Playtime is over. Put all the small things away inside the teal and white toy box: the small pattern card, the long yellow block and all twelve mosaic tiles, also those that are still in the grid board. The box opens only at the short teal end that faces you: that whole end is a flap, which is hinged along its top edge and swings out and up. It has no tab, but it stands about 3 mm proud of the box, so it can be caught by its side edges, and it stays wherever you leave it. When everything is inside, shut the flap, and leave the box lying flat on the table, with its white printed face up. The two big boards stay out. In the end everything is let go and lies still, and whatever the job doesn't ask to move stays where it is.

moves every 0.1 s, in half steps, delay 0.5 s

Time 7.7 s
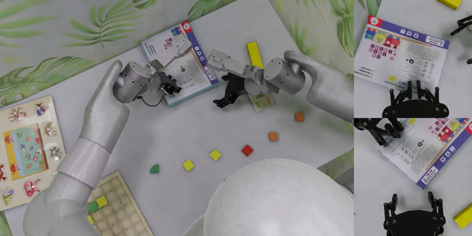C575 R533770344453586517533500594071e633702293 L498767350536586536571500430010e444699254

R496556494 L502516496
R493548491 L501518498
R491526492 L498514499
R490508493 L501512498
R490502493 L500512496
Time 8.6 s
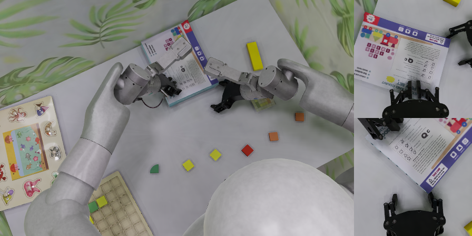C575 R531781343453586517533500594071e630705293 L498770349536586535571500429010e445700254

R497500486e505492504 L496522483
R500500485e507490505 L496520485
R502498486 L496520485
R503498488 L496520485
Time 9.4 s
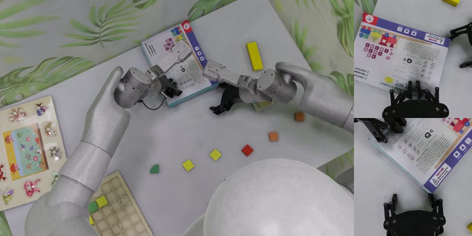C575 R531781341453587518534499594071e631705293 L498771349537585537571501429009e444701253

R493502517 L496520485
R487500510 L496520485
R487500499 L496520485
R490500493 L496520485
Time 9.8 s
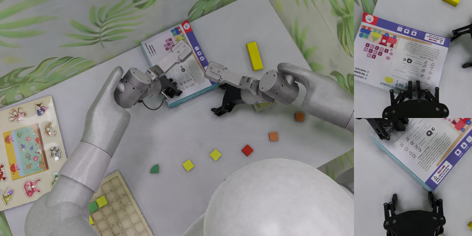C575 R532781340453586517533500594071e632704293 L498771349537585537571501429009e444701253

R492500492 L496520485
R495500491 L496520485
R494500489 L496520485
R494500482500500504500 L496520485
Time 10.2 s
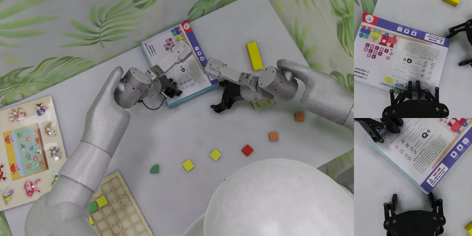C575 R531781343453586517533500594071e631704294 L498771349537585537571501429009e444701253

R495498481501500507500e516490494 L496520485
R499500478502500512500e522484490 L496520485
R499500476503498514500 L496520485
R498500473503498519500 L496520485
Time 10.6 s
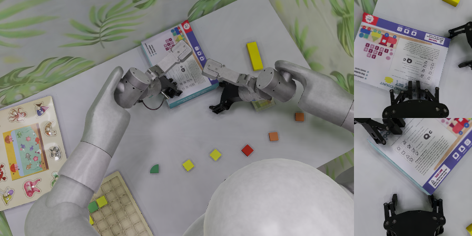C575 R530781342453587517534499594071e630705293 L498771349537585537571501429009e444701253

R499498471504498521500 L496520485
R501492472504498521500 L496520485
R501486472505498519500 L496520485
R499480478501498513500 L496520485
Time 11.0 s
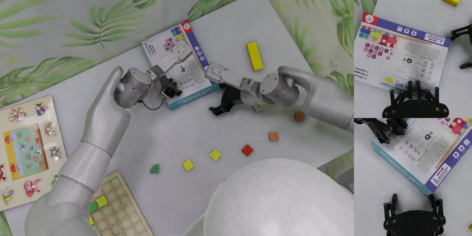C575 R531781341449583521535498594072e633703292 L498771349537585537571501429009e444701253

R496478483499498508500 L496520485
R495474487 L496520485
R494470489 L496520485
R494470493 L496520485
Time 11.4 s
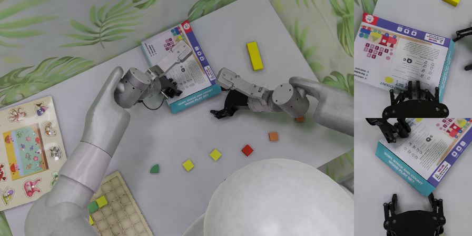C575 R531779338438574525535498594072e638699288 L498771349537585537571501429009e444701253

R496474494 L496520485
R500480500 L496520485
R498482504 L496520485
R506490502 L496520485
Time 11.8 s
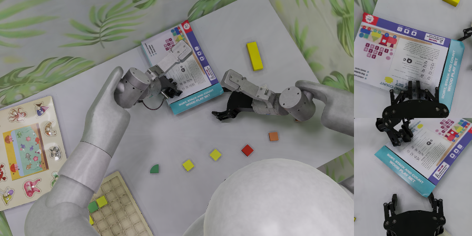C575 R532775337434571525534499594072e641696287 L498771349537585537571501429009e444701253

R512494498 L496520485
R515498496 L496520485
R514500493 L496520485
R514500493 L496520485
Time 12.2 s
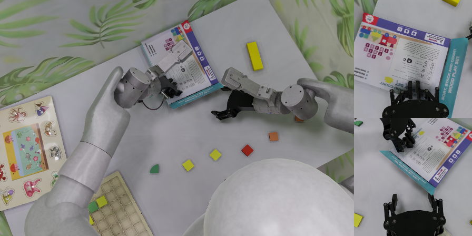C575 R531771336434571524534500594072e642693287 L498771349537585537571501429009e444701253

R513502495 L496520485
R508502497 L496520485
L496520485
L496520485
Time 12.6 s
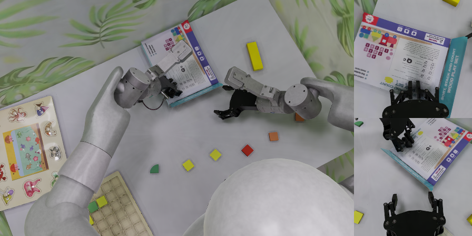C575 R533770336433571524534500594072e644691287 L498771349537585537571501429009e444701253

L496520485
L496520485
L496520485
L496520485
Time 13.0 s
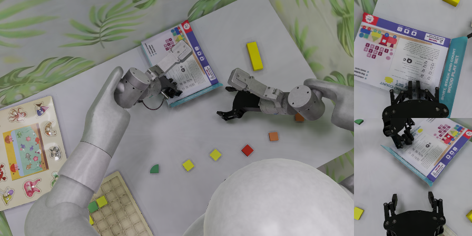C575 R535770335434571524534500594072e645689287 L498771349537585537571501429009e444701253

L496520485
R519496486501508503500 L496520485
R538494473500516504500 L496520485
R550500484501526503500 L496520485
R548502510501534503500 L496520485
R541498531502536505500 L496520485
R537498540504536506500 L496520485
R533498545504536506500 L496520485
R531500544504538506500 L496520485
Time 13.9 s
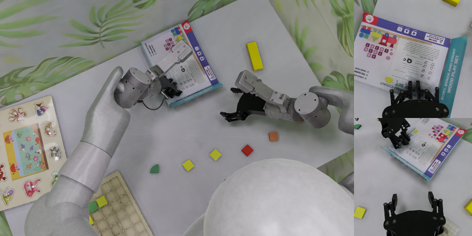C575 R539768334434568531542500591072e647684286 L498771349537585537571501429009e444701253

R532500548506538507473 L496520485
R531504546506538507473 L496520485
R532506548506538507481 L496520485
R529506549506538507495 L496520485
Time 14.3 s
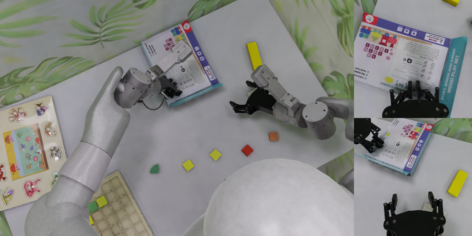C575 R547767341442565550564499577072e649681283 L498771349537585537571501429009e444701253

R528508551507538505500 L496520485
R526510550508536506500 L496520485
R521512542507530505500 L496520485
R517516536505526504500e466556477 L496520485
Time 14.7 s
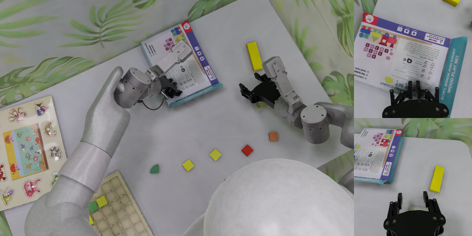C575 R554767351455560566583499556047e648688278 L498771349537585537571501429009e444701253

R509516524506518502500e471544481 L496520485
R506518516504512502500 L496520485
R501512507 L496520485
R497504503 L496520485
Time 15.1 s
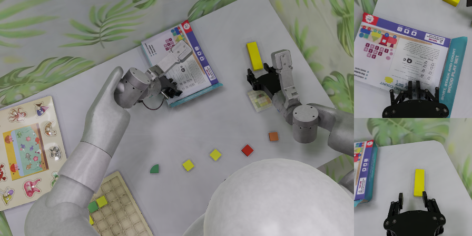C575 R561769361473555579594499533045e644699273 L498771349537585537571501429009e444701253

L496520485
L496520485
L496520485
L496520485
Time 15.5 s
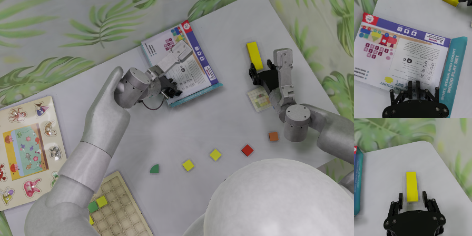C575 R564772365481553583598500522045e639706270 L498771349537585537571501429009e444701253

L496520485
L496520485
R501512503 L496520485
R501520507 L496520485
R499518506 L496520485
R498514504 L496520485
R497514501 L496520485
R497514501 L496520485
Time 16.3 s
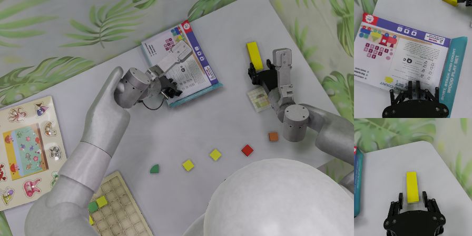C575 R563773365482553583598500522045e638707270 L498771349537585537571501429009e444701253

R497514501 L496520485
R498510499 L496520485
R498506499 L496520485
R497504501 L496520485
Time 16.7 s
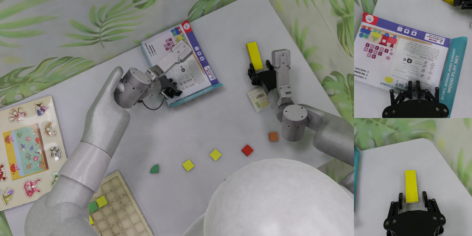C575 R564776366482553583598499522045e637709270 L498771349537585537571501429009e444701253

R497502501499500502477 L496520485
R498500499499500502477 L496520485
R498498499500498500484 L496520485
R497498501500498500492 L496520485
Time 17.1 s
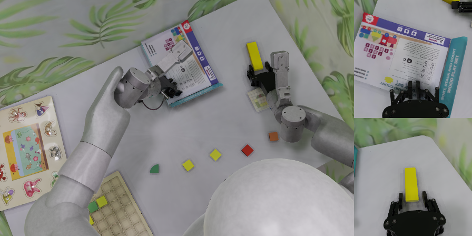C575 R564779366482553583598499522045e636710270 L498771349537585537571501429009e444701253

R500498500500500500492 L496520485
R500500500500500500492 L496520485
L496520485
L496520485
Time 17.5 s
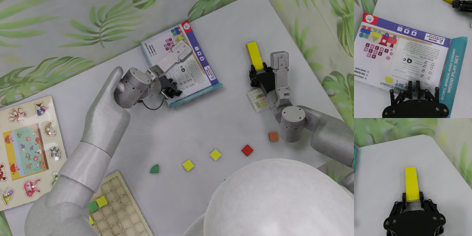C575 R563779366482553583598500522030e636710270 L498771349537585537571501429009e444701253

L496520485
L496520485
L496520485
L496520485
L496520485
L496520485
R500496500 L496520485
R500492500 L496520485
R500482500 L496520485
R502476501 L496520485
R490464478500498500490 L496520485
R478456456500494500490 L496520485
R459464424500490500490 L496520485
R449476404500488500490 L496520485
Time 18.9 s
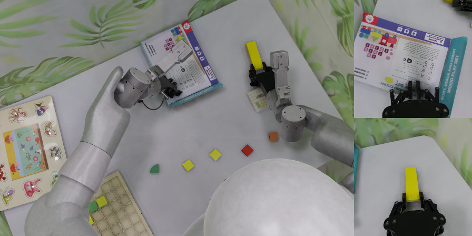C575 R563778366481553583597500522030e636710270 L498771349537585537571501429009e444701253

R441496388497486501490 L496520485
R441504388497486501490 L496520485
R440518390497486501490 L496520485
R440524392497486501490e481524453 L496520485
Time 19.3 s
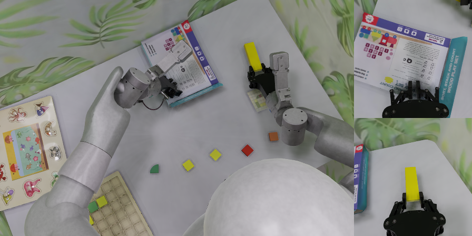C575 R560771361479552583597500525029e639707269 L498771349537585537571501429009e444701253

R445530409497488501490e475528457 L496520485
R449536426497490501490 L496520485
R448528454497492503490 L494524482495500502500
R467518497501498503490 L494526482495500502500
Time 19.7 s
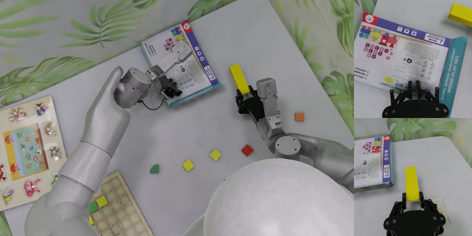C575 R548769341471552581594499534029e639707264 L498771349537585537571501429009e444701253

R481506509 L495520487
R492502503 L495520487
R496498500 L495520487
L495520487
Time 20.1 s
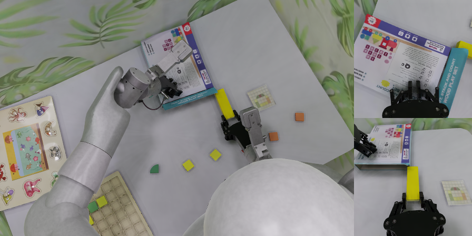C575 R538775325465552578591499542030e635712257 L498771349537585537570501429009e444701253

L495520487
L495520487
L495520487
L495520487
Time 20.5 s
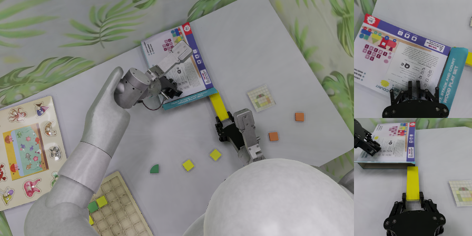C575 R535776325464551578591500542030e632715257 L498771349537585537570501429009e444701252

R495500496 L495520487
R492500494500504500490 L495520487
R488502493 L495520487
R486502492498504499490 L495520487
R488500493498506499490 L495520487
R488500493 L495520487
R486502492500504500490 L495520487
R488502493500506500490 L495520487
R486502492 L495520487
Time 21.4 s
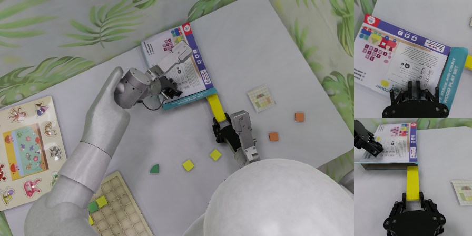C575 R533776324465551578591500540030e630716256 L498771349537585537570501429009e444701252

R488502493500504500490 L495520487
R493500495 L495520487
R494500504 L495520487
R495500511 L495520487
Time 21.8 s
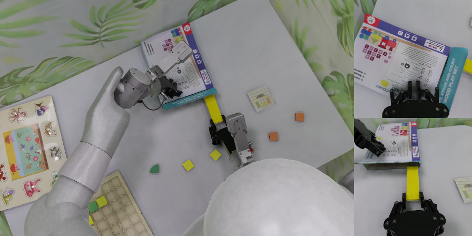C575 R530776322468552580593500537030e627719254 L498771349537585537570501429009e444701252

R496500516 L495520487
R497500516502502501490 L495520487
R497500518 L495520487
R495500517 L495520487
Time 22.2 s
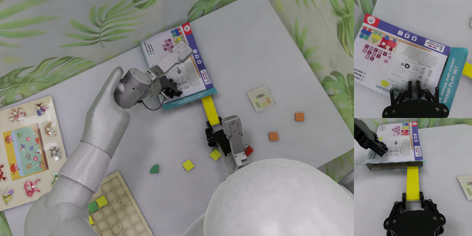C575 R528776321470551580594500535030e624721252 L498771349537585537570501429009e444701252

R496500514 L495520487
R496500514 L495520487
R497500516502500501490 L495520487
R497500518 L495520487
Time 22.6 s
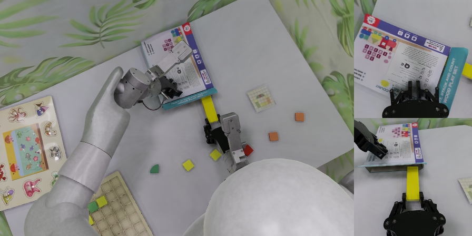C575 R527776323470551581594500535030e623722253 L498771349537585537570501429009e444701252

R497500516 L495520487
R497500516 L495520487
R497500518502500501490 L495520487
R498500514 L495520487
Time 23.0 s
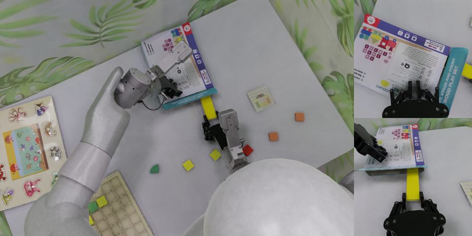C575 R526776326470551581594500535030e622722254 L498771349537585537570501429009e444701252

R498500514 L495520487
R496500516502502501490 L495520487
R495500517 L495520487
R495500517 L495520487
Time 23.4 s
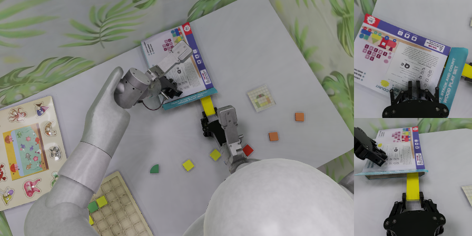C575 R525776329469550581594500535030e621723255 L498771349537585537570501429009e444701252

R497500518502500501490 L495520487
R497500516 L495520487
R498500514502500501490 L495520487
R498500514504502502490 L495520487
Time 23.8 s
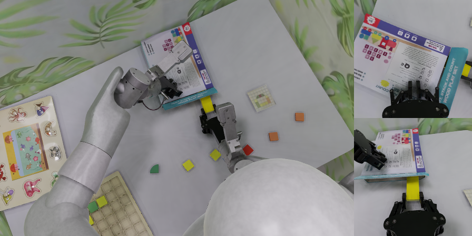C575 R524776331470549582594500535030e620724256 L498771349537585537570501429009e444701252

R497500516 L495520487
R497500516504500502490 L495520487
R497500518 L495520487
R497500518504500500490 L495520487
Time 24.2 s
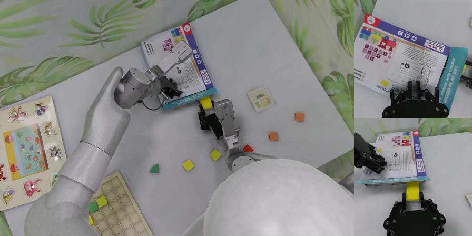C575 R523776334469548582594500535030e618725258 L498771349537585537570501429009e444701252

R497498518 L495520487
R496498514 L495520487
R496500514504502502490 L495520487
R497500516 L495520487
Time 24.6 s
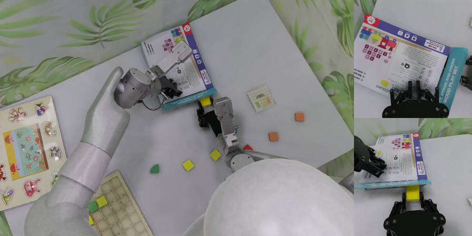C575 R522777336469546583594500535030e617725259 L498771349537585537570501429009e444701252

R495500517504500502490 L495520487
R495500517 L495520487
R497500518504500502490 L495520487
R497500516 L495520487
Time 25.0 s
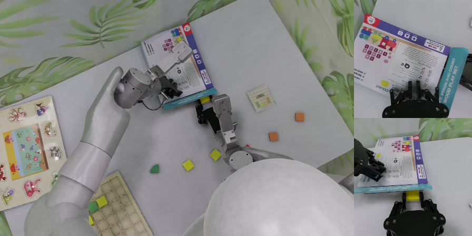C575 R521777339469544584594500535030e616726260 L498771349537585537570501429009e444701252

R497500516504502502490 L495520487
R497500516e491504496 L495520487
R496500516504500502490 L495520487
R498502514 L495520487
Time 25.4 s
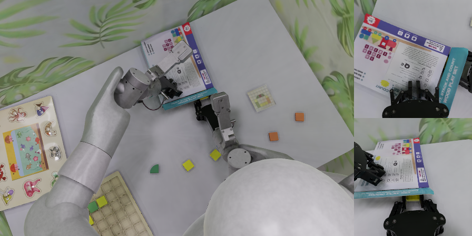C575 R520777342468542585594500535030e614726261 L498771349537585537570501429009e444701252

R498502514 L495520487
R500500511 L495520487
R501500507 L495520487
R503502503 L495520487
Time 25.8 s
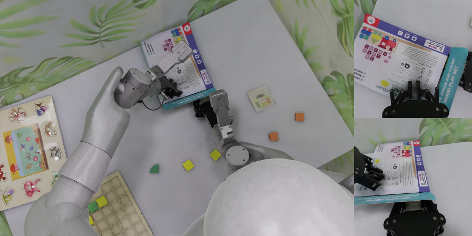C575 R519777344468540586594500535030e613727261 L498771349537585537570501429009e444701252

L495520487
L495520487
L495520487
L495520487
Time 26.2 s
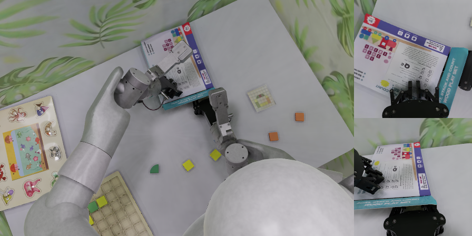C575 R519777346468539586594500535030e612728262 L498771349537585537570501429009e444701252

L495520487
L495520487
R500498500500500500514 L495520487
R501498498500500500510 L495520487
R504496491500500500507 L495520487
R507496483 L495520487
R512496466 L495520487
R517496451 L495520487
R530494439493500497500 L495520487
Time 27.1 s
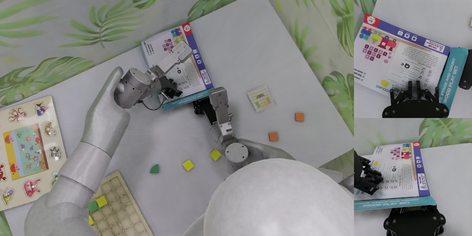C575 R519777346468539586594500535035e612727262 L498771349537585537570501429009e444701252

R543490434487500495500 L495520487
R572482453487500495500 L495520487
R598478474487500495500 L495520487
R613482496488502493532 L495520487
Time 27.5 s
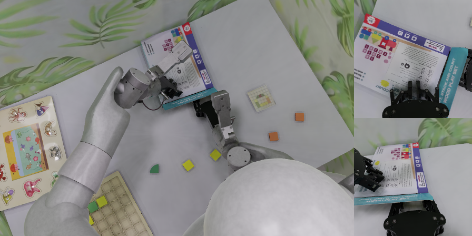C575 R520776343468538587594500534039e615726260 L498771349537585537570501429009e444701252

R613488505488500493532 L495520487
R609498510490500493523 L495520487
R607508509490500493506e566418502 L495520487
R592518504492500494500e546434498 L495520487
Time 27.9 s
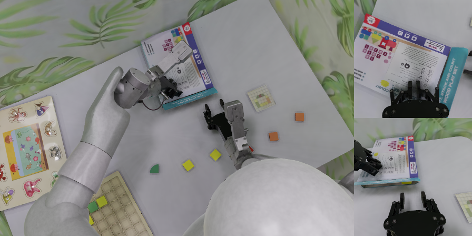C575 R531772333469545584594501534039e625720256 L498771349537585537570501429009e444701252

R578524501493502495500 L495520487
R548526499495500496500 L495520487
R529524499 L495520487
R512514498 L495520487
